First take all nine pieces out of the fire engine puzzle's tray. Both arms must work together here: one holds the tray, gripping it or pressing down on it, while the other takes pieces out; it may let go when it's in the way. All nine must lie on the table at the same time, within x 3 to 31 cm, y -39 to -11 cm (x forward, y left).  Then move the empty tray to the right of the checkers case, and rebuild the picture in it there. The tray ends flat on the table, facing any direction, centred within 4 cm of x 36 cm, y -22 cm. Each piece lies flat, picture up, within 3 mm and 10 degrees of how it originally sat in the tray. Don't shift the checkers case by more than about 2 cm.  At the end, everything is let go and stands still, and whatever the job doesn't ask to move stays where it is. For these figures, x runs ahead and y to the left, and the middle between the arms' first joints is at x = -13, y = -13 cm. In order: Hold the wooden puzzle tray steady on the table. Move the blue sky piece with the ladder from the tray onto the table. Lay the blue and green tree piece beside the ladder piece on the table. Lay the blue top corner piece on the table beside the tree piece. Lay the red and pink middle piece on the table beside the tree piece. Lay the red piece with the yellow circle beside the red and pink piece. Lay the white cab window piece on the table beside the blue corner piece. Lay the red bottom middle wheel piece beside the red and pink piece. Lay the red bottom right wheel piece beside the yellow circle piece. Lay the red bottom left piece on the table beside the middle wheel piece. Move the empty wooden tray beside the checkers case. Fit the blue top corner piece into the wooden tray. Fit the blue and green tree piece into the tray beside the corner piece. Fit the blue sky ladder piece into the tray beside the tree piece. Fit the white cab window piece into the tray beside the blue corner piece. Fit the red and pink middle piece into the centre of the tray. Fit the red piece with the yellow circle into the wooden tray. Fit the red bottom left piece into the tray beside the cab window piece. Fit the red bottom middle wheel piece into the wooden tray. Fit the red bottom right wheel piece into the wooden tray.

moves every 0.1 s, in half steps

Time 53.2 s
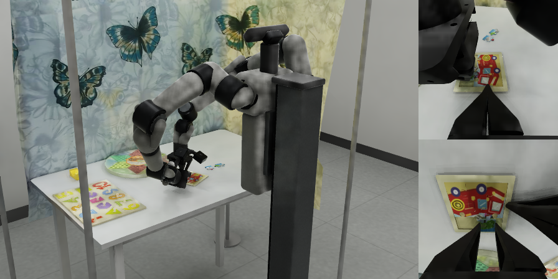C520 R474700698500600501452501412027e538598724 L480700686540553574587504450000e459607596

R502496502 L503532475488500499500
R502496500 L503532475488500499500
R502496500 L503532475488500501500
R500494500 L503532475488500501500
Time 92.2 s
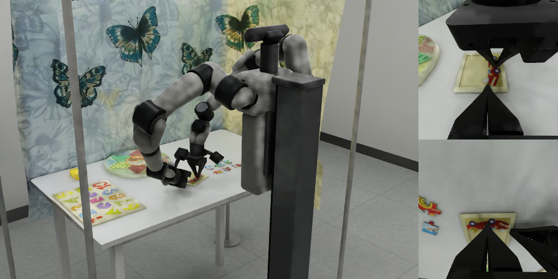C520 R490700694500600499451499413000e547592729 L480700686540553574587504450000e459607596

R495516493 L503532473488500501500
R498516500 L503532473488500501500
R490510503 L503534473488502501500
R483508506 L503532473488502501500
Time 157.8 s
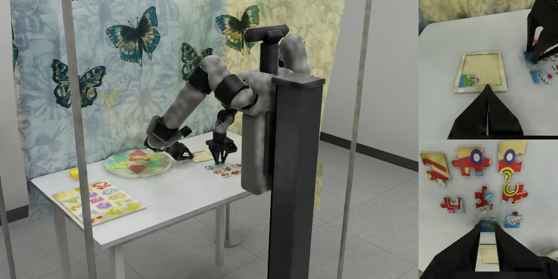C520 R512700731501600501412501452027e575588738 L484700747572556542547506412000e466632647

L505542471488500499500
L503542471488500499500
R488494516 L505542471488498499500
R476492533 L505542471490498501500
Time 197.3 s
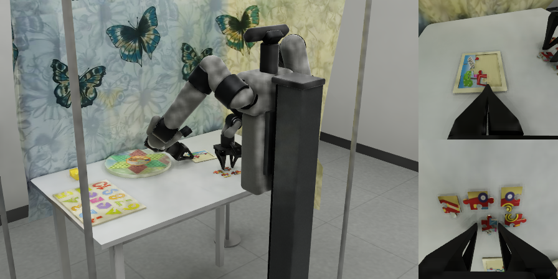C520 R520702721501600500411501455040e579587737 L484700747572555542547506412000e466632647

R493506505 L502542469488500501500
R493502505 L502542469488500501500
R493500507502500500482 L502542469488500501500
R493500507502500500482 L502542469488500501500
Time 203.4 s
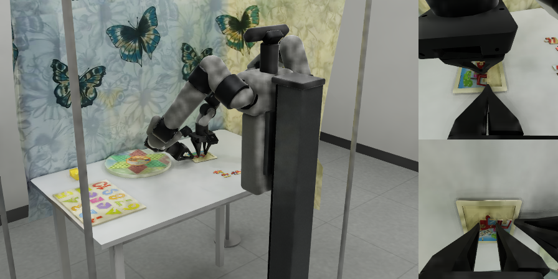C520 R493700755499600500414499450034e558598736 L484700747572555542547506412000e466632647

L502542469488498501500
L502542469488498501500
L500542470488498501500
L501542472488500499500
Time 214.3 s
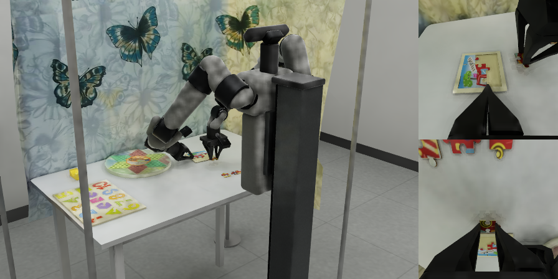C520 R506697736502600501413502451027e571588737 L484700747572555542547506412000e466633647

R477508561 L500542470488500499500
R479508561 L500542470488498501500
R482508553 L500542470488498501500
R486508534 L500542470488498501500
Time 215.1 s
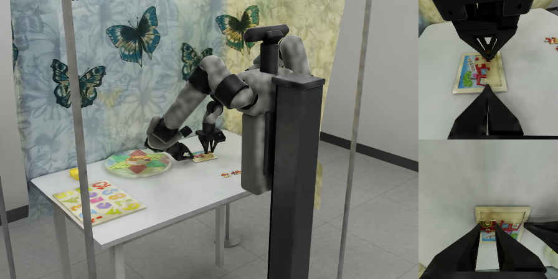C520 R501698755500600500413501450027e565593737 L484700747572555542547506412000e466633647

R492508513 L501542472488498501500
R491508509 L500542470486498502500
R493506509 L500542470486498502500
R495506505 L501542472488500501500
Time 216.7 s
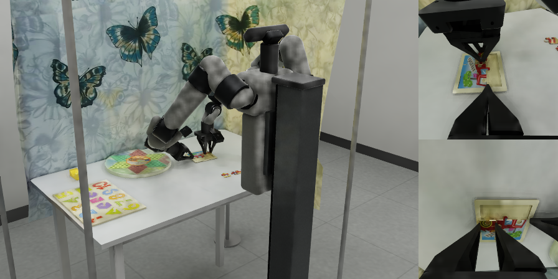C520 R499700759500600500414500449027e561596737 L484700747572555542547506412000e466633647

L501542472488498501500
L500542470488498501500
R500502502 L500542470488500501500
R500506500 L500542470488498501500
R500508498 L500542470488498501500
R498506498 L500542470488500501500
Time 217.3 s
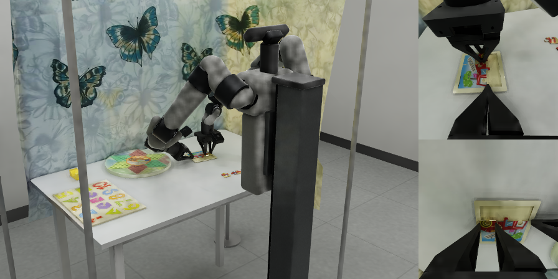C520 R499701759500600500414500449027e561597737 L484700747572555542547506412000e466633647

R498504500498500502514 L501542472488500499500
R498500502500500502508 L500542470488500499500
L500542470488498501500
L500542470488498501500
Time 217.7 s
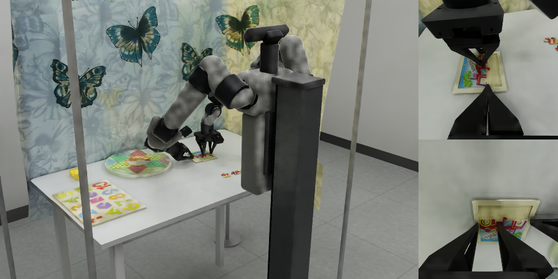C520 R498701759499600500414499449036e561597737 L484700747572555542546506412000e466633647

L500542470488498501500
L500542470488498501500
R502494500 L500542470488498501500
R502488500 L500542470486498502500
R502490500500500500465 L501542472486498502500
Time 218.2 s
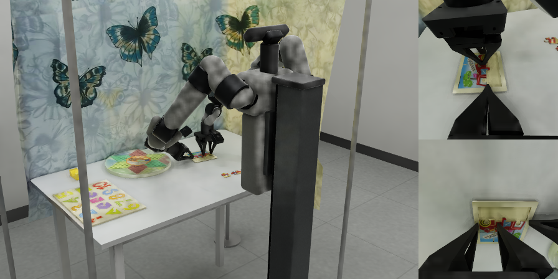C520 R498700758499600500414499449028e561597737 L484700747572555542547506412000e466633647

R504494503500500498465 L500542470488498501500
R504498501500500498480 L500542470488500501500
L500542470488500501500
L500542470488500501500
L500542470488500501500
R500502502 L500542470488500501500
R500506502 L500542470488500501500
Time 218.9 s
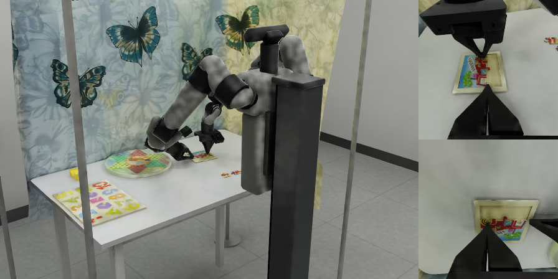C520 R499700759500600500414500449000e561597737 L484700747572555542547506412000e466633647

R500512502 L500542470488498501500
R496514499 L500542470488500501500
R491512491 L500542470488500501500
R489506489 L500542470488498501500
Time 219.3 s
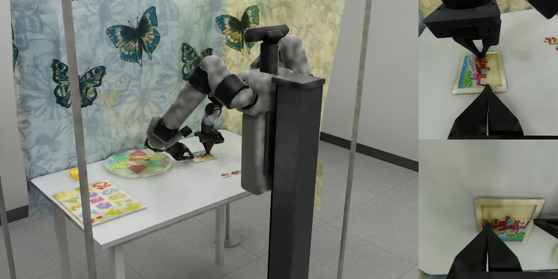C520 R499701760500600500414500449000e560597737 L484700747572555542547506412000e466633647

R484504488 L500542470488498501500
R482502484 L500542470488500501500
R485504492 L500542470488500501500
R486504500 L500542470488500501500
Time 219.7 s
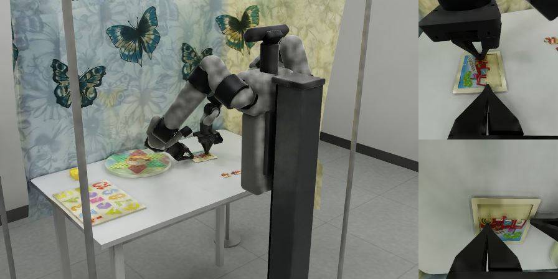C520 R498701759500600500414500449000e559598736 L484700747572555542547506412000e466633647

R486504504 L500542470488500499500
R489504507 L500542470488500501500
R499504506 L500542470488498501500
R506504503 L500542470488498501500
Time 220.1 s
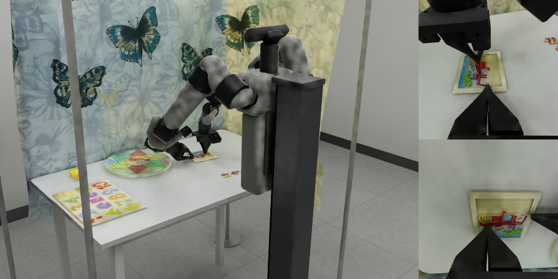C520 R496701761500600500414500449000e558599736 L484700747572555542547506412000e466633647

R512504503 L500542470488498501500
R515504508 L500542470488498501500
R515494506 L500542470488498501500
R510484503 L500542470488498501500
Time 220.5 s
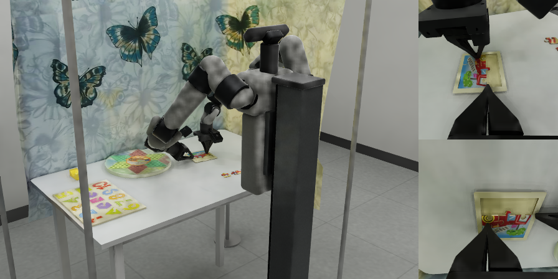C520 R498701762500600500414500449000e559598736 L484700747572555542547506412000e466633647

R503482492500500500540 L500542470488498501500
R492480487500500500540 L501542472488498501500
R493490489500500500532 L500542470486500500500
R500498498500500500511 L500542470488498499500
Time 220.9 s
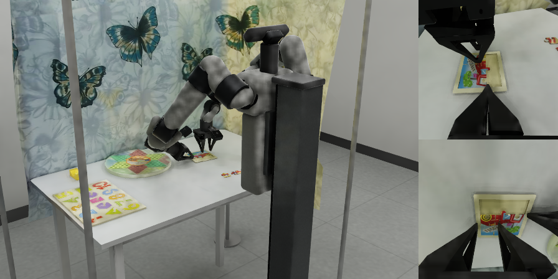C520 R498698760500600500414500449039e560596737 L484700747572555542547506412000e466633647

L500542470488498501500
L500542470488498501500
L500542470488498501500
L501542472488498501500
L501542472488500499500
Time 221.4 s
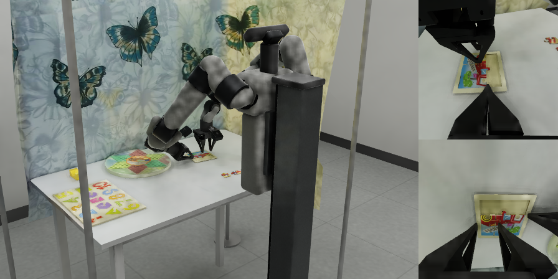C520 R498698760500600500414500449040e560596737 L484700747572555542547506412000e466633647

L500542470488498501500
L500542470488498501500
L500542470488498501500
L501542472488498501500
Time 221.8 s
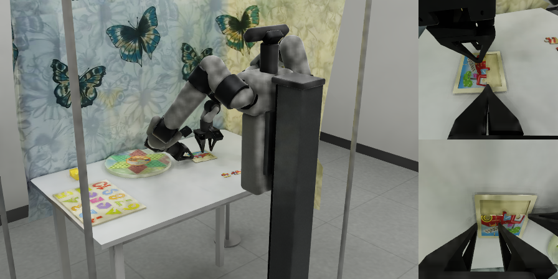C520 R498698760500600500414500449040e561596737 L484700747572555542547506412000e466633647

L501542472488498501500
R514498484 L500542470488498499500
R529496470 L500542470486498500500
R542494461500502500500 L500542470486498502500
R548492464 L500542470488500501500
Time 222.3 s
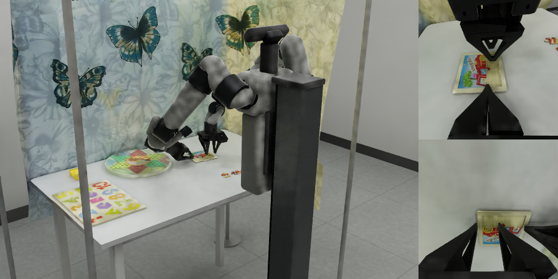C520 R504698752500600499414499448040e567592738 L484700747572555542547506412000e466633647

R548494464 L500542470488500501500
R548496462 L500542470488500501500
R547496458502504502500 L500542470488500501500
R545496458 L500542470488500501500
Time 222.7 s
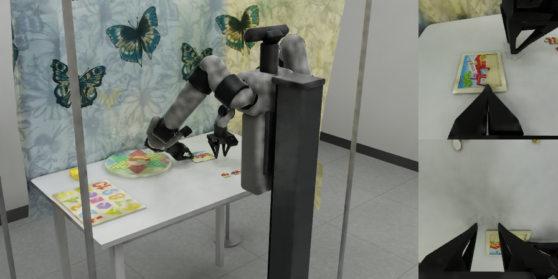C520 R514698743500600500414500449040e576587738 L484700747572555542547506412000e466633647

R545496460 L500542470488500501500
R543494460 L500542470488500501500
R542496461500502502500 L500542470488500501500
R543498458 L500542470488500499500
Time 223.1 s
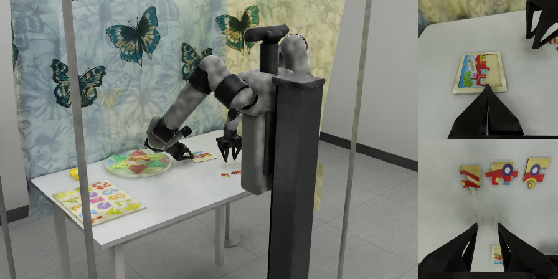C520 R524698733500600499413500451040e583583737 L484700747572555542547506412000e466633647

R545498460 L500542470488500501500
R543498458500502500500 L500542470488498501500
R535498470 L500542470488498501500
R526498479 L500542470488498501500
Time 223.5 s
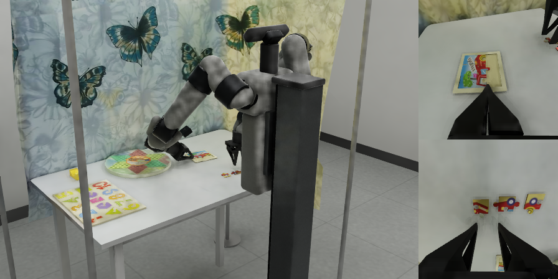C520 R533698724501600498412500452040e589581735 L484700747572555542547506412000e466633647

R522500481 L500542470488498501500
R516500484 L500542470488498501500
R511498489 L501542472488498501500
R509498493 L500542470488498501500
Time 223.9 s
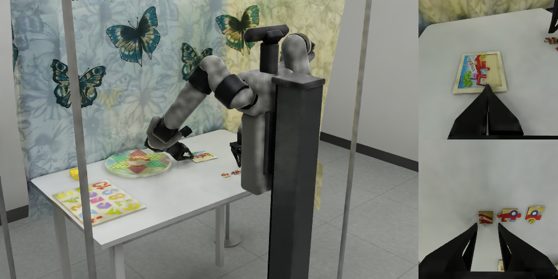C520 R537699720501600498412500452040e592580734 L484700747572555542547506412000e466633647

L500542470488498501500
R502502498 L501542472488498501500
R502504498 L500542470488500499500
R505504493 L500542470488500499500
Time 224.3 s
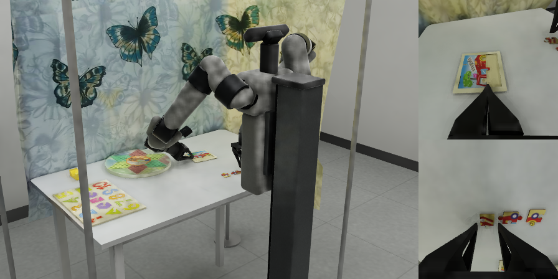C520 R538699719501600499412500452040e592580734 L484700747572555542547506412000e466633647

R505504493 L500542470488498501500
R503504494e514510500 L500542470488498501500
R502504498e514512500 L500542470488498501500
L500542470486498502500
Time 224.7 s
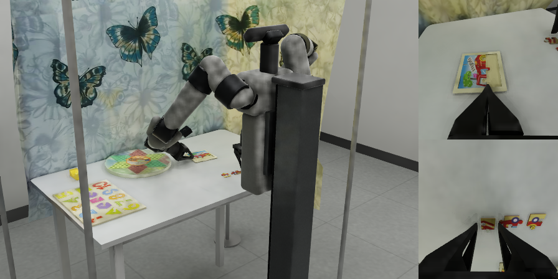C520 R540700718500600499412500452040e594581734 L484700747572555542547506412000e466633647

R496500502 L500542470486498502500
R495498505 L501542472488500501500
R495498505 L501542472488500501500
R496498502 L500542470488500501500
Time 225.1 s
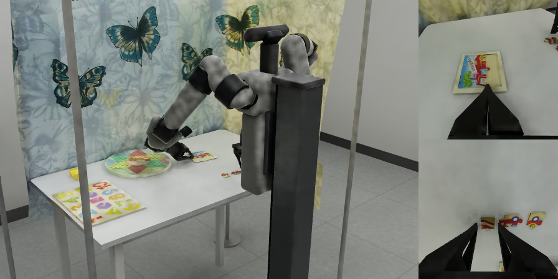C520 R539699718500600499412499452040e594581734 L484700747572555542547506412000e466633647

L500542470488498501500
L500542470488498501500
L500542470488500501500
R497502504502502500500 L501542472488500501500
R491502511504502498500 L500542470488500501500
R493508509 L500542470488500501500
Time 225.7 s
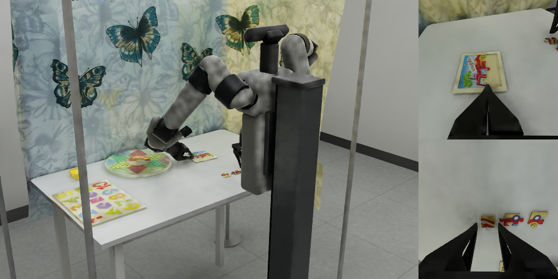C520 R538699719500600501412501452040e594582734 L484700747572555542547506412000e466633647

R494516503 L500542470488498501500
R500520502 L500542470488498501500
R498516502 L500542470488500501500
R499508504 L501542472488500501500
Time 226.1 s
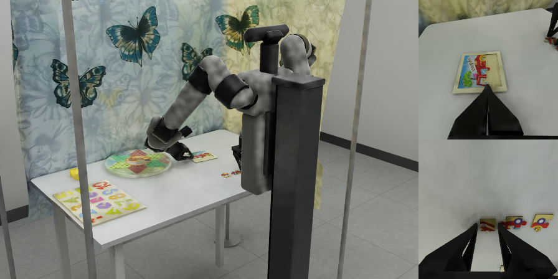C520 R539702719502600501412502453040e593583735 L484700747572555542547506412000e466633647

R496504502 L500542470488500501500
R496502502500500500482 L500542470488498501500
R496502502500500500482 L500542470488498501500
R496502502500500500491 L500542470488498501500
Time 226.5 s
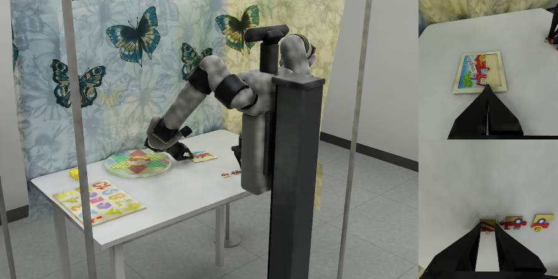C520 R539702719502600501412502453027e593583735 L484700747572555542547506412000e466633647

R496502502500500500495 L500542470488500501500
R499502504500500500495 L500542470488500501500
R499502504500500500495 L500542470488500501500
R498488502500500500505 L500542470488498501500
R497474504 L500542470488500501500
R498478502 L500542470488500501500
R500488500 L500542470488500501500
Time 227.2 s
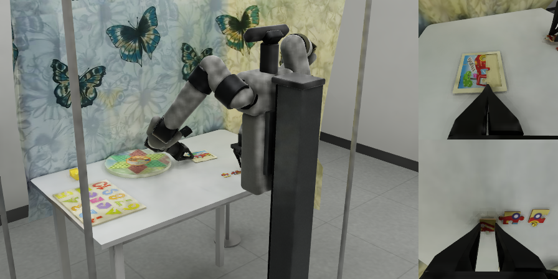C520 R538700720501600501412501452027e593582735 L484700747572555542547506412000e466633647

R504496498 L500542470488498501500
R503498496 L500542470488500501500
R503498496 L500542470488500501500
R503498496 L500542470488498501500
R501498496 L500542470488498501500
R502498500 L500542470488500499500
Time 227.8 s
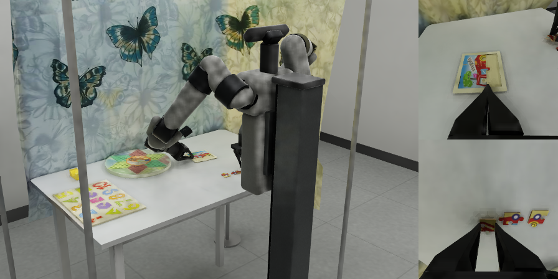C520 R538700720501600501412501452027e593582735 L484700747572555542547506412000e466633647

L501542472488500499500
L500542470488498501500
L500542470488498501500
L500542470488498501500
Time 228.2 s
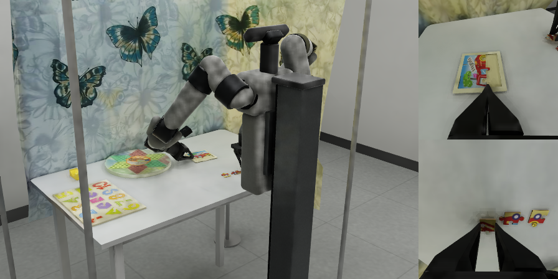C520 R538700720501600501412502452027e593581735 L484700747572555542547506412000e466633647

R485496508500500502500 L500542470488498501500
R470492518499498504500 L500542470488498501500
R450494532 L501542472488498501500
R441500542499500504500 L500542470486498500500
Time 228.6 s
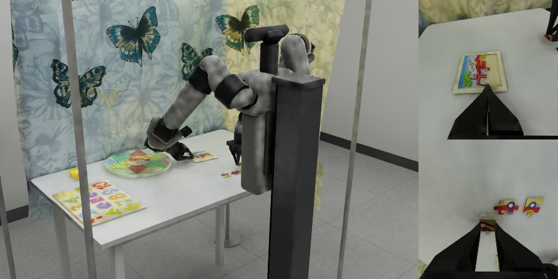C520 R533698723500600500412500452027e592582735 L484700747572555542547506412000e466633647

R440502534 L500542470486498502500
R447508527497498504500 L500542470488498501500
R443508527497496504500 L500542470488500501500
R441506529497498504500 L501542472488500501500
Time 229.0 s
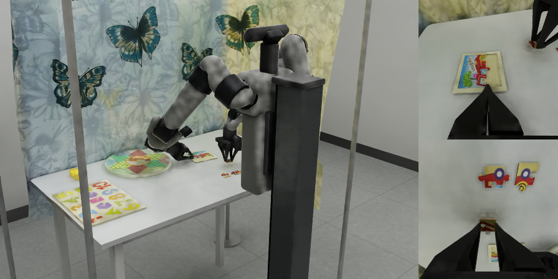C520 R520697732496600499413497451027e584585737 L484700747572555542547506412000e466633647

R439504528497498504500 L500542470488500501500
R439506526495498505500 L500542470488500501500
R439506526497498504500 L500542470488500501500
R439506526497498504500 L500542470488500501500
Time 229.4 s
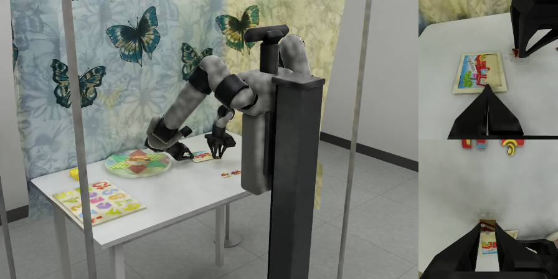C520 R508697739494600498413493451027e577589738 L484700747572555542547506412000e466633647

R440508523497498504500 L500542470488500501500
R446508523497498504500 L500542470488500501500
R463508511 L500542470488500501500
R468508506496498502500 L500542470488500501500
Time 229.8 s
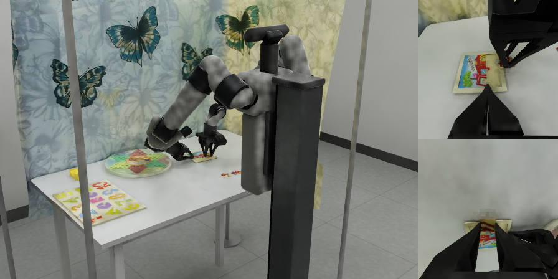C520 R500697744492600496414491450027e571593738 L484700747572555542547506412000e466633647

R471508508 L500542470488500501500
R471506510499500504500 L500542470488500501500
R476506505 L500542470488500501500
R482508502 L501542472488500501500
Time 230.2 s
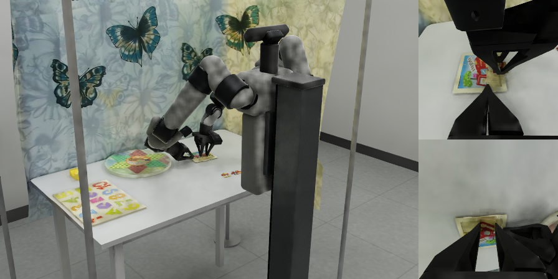C520 R495698745490599494414489451027e567595738 L484700747572555542547506412000e466633647

R485506506 L500542470488500501500
R486506504 L500542470488500501500
R488510503 L500542470488498501500
R490514503500498502500 L501542472488498501500
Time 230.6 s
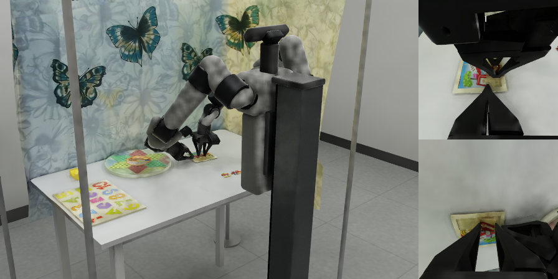C520 R492698746490599494414488451027e565596738 L484700747572555542547506412000e466633647

R492514501 L501542472488500501500
R494510501 L500542470488500501500
R494506499 L500542470488498501500
R496504499 L500542470488498501500
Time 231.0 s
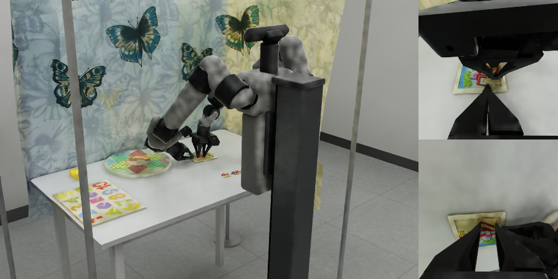C520 R492699747490599494414488450027e565597738 L484700747572555542547506412000e466633647

R496504500 L501542472488498501500
R496504500 L500542470488500501500
R496504500 L500542470488498501500
R498504498 L500542470488498501500
L501542472488500501500
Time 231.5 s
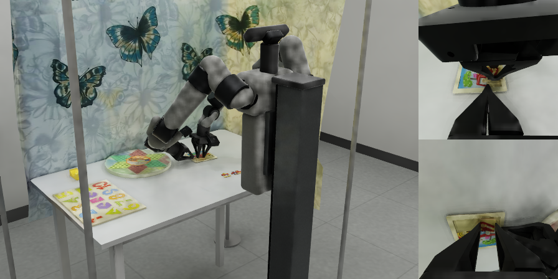C520 R492700746489599494414488450027e564598738 L484700747572555542547506412000e466633647

L500542470488500501500
L500542470488500501500
L500542470488498501500
R500502500 L500542470488498501500
R500504500 L500542470488498501500
R500506500 L501542472488500501500
R500506500 L500542470488500501500
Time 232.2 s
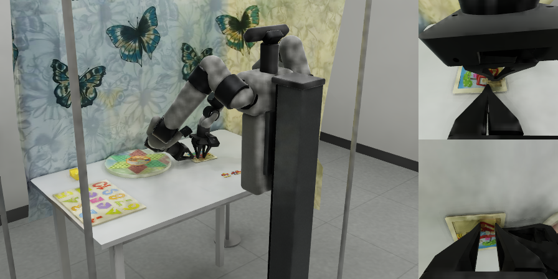C520 R492700746489599494414488450027e564598738 L484700747572555542547506412000e466633647

R500504500500500500514 L500542470488498501500
R500502500500500500508 L500542470488498501500
L500542470488498501500
L501542472488500499500
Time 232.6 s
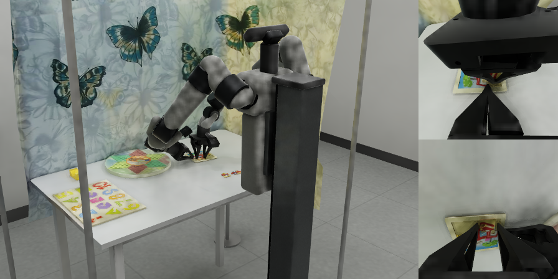C520 R492701746489599494414488450036e564598738 L484700747572555542547506412000e466633647

L501542472488500499500
L500542470488498501500
R500496500 L500542470488498501500
R500490500 L500542470488498501500
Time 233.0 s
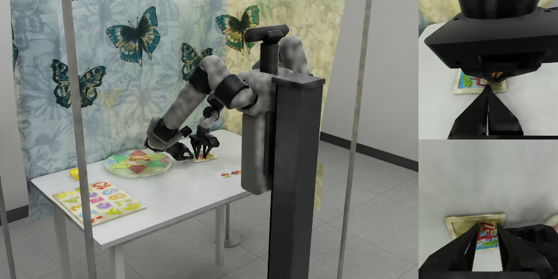C520 R492701746489599494414488450036e564598738 L484700747572555542547506412000e466633647

R500492500497500504465 L500542470488498501500
R502496500495500507465 L500542470488498501500
R510500503495500509480 L500542470488498501500
R521506507495498507500 L501542472488498501500
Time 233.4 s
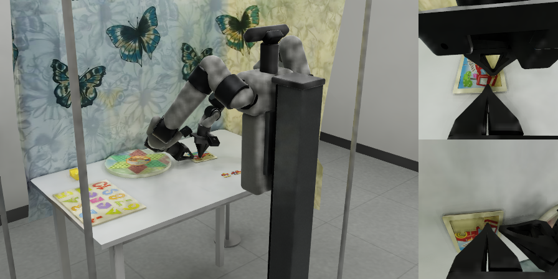C520 R491700747484598491415481450000e565598738 L484700747572555542547506412000e466633647

R519512504 L501542472488498501500
R512516501 L500542470488498501500
R503510508 L500542470488498501500
R500504514 L500542470488498501500
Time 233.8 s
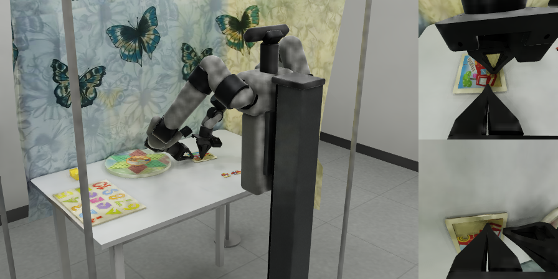C520 R492701748483598490416480450000e566599738 L484700747572555542547506412000e466633647

R498504516 L500542470486498500500
R497502510 L500542470486498500500
R488500499 L500542470486498500500
R485502490 L500542470488500501500
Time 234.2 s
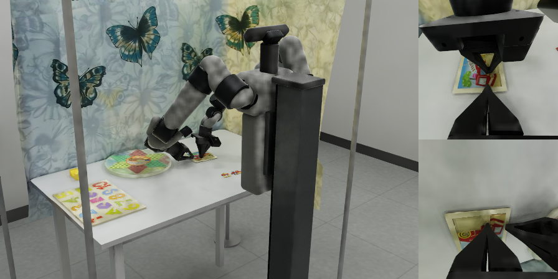C520 R492702750483598490416481450000e564600738 L484700747572555542547506412000e466633647

R478500483 L501542472488500501500
R471498477 L500542470488500501500
R477500475 L500542470488498501500
R482500472 L500542470488498501500
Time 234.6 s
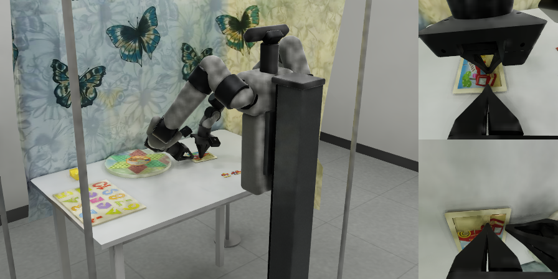C520 R491702750486599492415483449000e564600738 L484700747572555542547506412000e466633647

R486502469 L500542470488498499500
R488500467 L503542471488500499500
R490490467 L503542471488500499500
R494480468 L502542469488498501500
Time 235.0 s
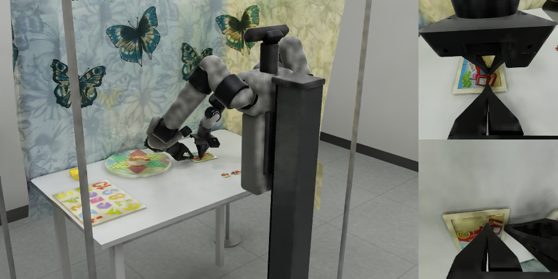C520 R491701749484599493415483451000e565599738 L484700747572555542547506412000e466633647

R501478474 L502542469488498501500
R502484482 L503542471488498501500
R512492497 L501542472488498499500
R521496505505502489540 L503542471488498499500
